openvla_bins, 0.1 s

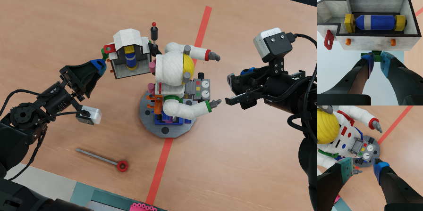R 152 -53 654, -45 -28 85, 88 -31 37, 25. L -128 -90 769, 76 -62 21, 0 32 95, 6. Camera 912, 0 -31 -95

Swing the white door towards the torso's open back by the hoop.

128 128 128 128 128 128 71 128 130 128 128 128 123 0
